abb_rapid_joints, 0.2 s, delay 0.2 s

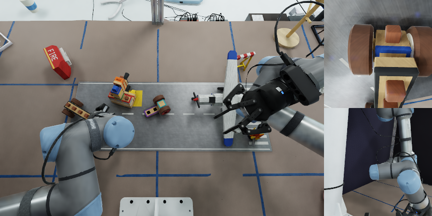R joints 46 -59 75 54 145 37, 329 -174 296, -44 89 -12, 88 45 11, 40. L joints -20 -125 -101 -58 -74 42, 416 260 66, 34 58 -74, -87 49 -1, 32. Camera 226 -18 691, 35 -1 -94, -1 -100 1
T_ROB_R: MoveAbsJ [45.7,-59.3,75.0,54.0,145.2,36.9], vmax, fine, tool0;
T_ROB_R: g_MoveTo 39.6;
T_ROB_L: MoveAbsJ [-20.0,-124.7,-101.2,-58.5,-73.8,42.5], vmax, fine, tool0;
T_ROB_L: g_MoveTo 31.7;

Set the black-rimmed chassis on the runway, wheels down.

T_ROB_R: g_MoveTo 40.1;
T_ROB_L: MoveAbsJ [-19.5,-125.8,-100.3,-56.7,-72.7,41.6], vmax, fine, tool0;
T_ROB_L: g_MoveTo 0.1;
